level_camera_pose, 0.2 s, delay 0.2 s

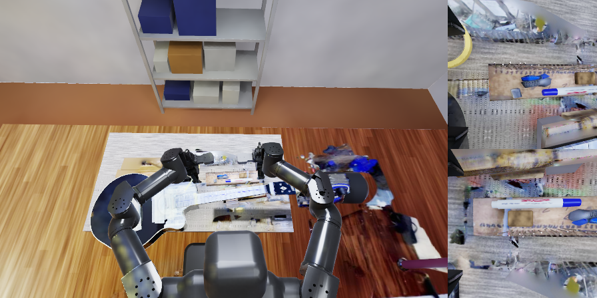R 206 1168 500, -3 100 1, -5 -1 100, 107. L -103 1162 474, 33 94 3, 8 0 -100, 107. Camera 1257, 2 88 47, 100 -2 0
R552792375497600501495499600107 L474791368533594503508500400107

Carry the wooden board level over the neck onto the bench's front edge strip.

L475792367533594502507500400107
